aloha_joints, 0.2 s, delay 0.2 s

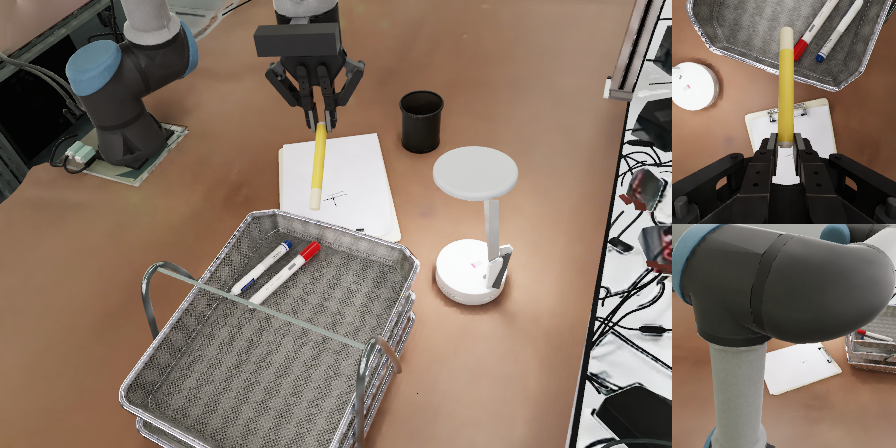R joints -203 -79 86 -99 -93 49, 584 -120 300, 2 -6 -100, -96 -30 0, 14. Camera 884 -623 729, -35 57 -74, 91 41 -10
[-3.550, -1.372, 1.493, -1.735, -1.618, 0.861, 0.16]

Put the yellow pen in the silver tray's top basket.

[-3.613, -1.319, 1.406, -1.691, -1.709, 1.343, 0.00]
